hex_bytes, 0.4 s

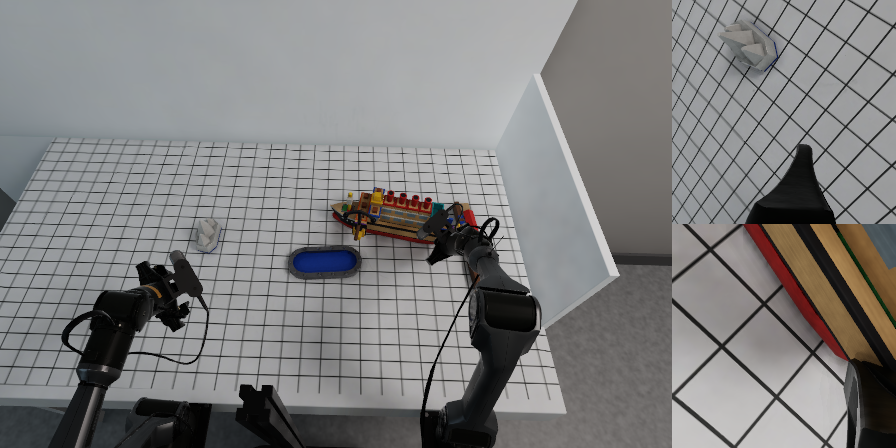R 292 943 551, -13 85 50, 75 -25 62, 0. L -323 787 341, 1 85 53, 51 45 -73, 62. Camera 988, 1 84 54, 100 -2 0

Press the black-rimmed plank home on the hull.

8198858378848446F6FFF80080080080080080060D
